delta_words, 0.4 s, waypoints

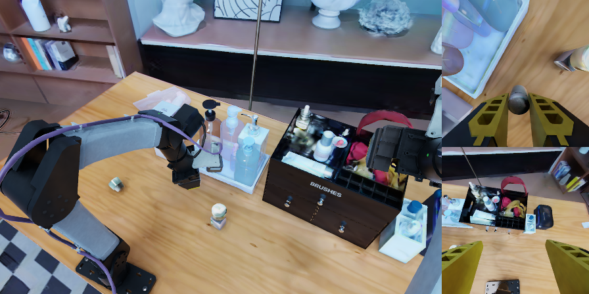R 304 314 272, 32 71 62, 92 -7 -39, 93. L -74 615 465, 27 95 13, 13 10 -99, 25. Camera 705, 0 72 69, 100 0 0

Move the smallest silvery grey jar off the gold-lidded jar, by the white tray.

R right 0 tipaway 0 open 1 L left 3 down 41 away 17 tipnear 2 ccw 10 tipleft 2 close 25
